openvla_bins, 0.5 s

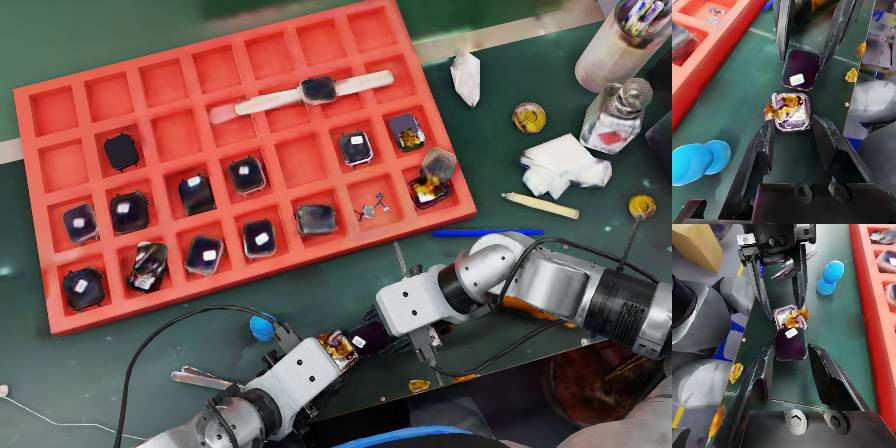R 48 123 674, -68 50 54, -41 -86 30, 35. L -10 162 685, 59 -23 78, 62 74 -25, 38. Camera 716, 0 -30 -96

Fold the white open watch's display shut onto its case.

121 128 120 130 127 129 99 128 128 128 128 128 128 86
